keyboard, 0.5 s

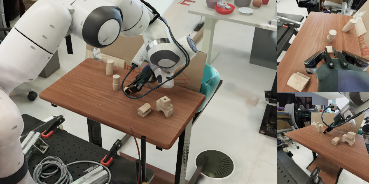R -37 857 1182, -66 72 22, 31 -1 95, 28. Camera 876, 0 59 80, 100 0 0

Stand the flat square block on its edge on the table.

> a25 r10 s15 k6 l18 x28
